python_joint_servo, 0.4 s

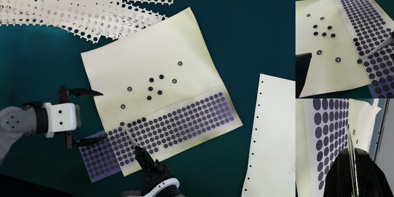R joints 18 -26 43 -27 -87 11 10, 187 -17 34, 77 50 -39, 33 20 92, 5. L joints -29 62 -36 -4 -34 -2 -50, 252 62 86, 15 -88 -45, -99 -11 -11, 81. Camera 142 -25 858, 19 -1 -98, 1 -100 1
right.servo_j([0.309, -0.451, 0.759, -0.478, -1.515, 0.200, 0.172])
right.gripper.move(0.005)
left.servo_j([-0.502, 1.075, -0.637, -0.066, -0.600, -0.028, -0.876])
left.gripper.move(0.081)

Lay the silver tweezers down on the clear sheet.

right.servo_j([0.314, -0.454, 0.758, -0.515, -1.523, 0.201, 0.207])
right.gripper.move(0.000)
left.gripper.move(0.082)
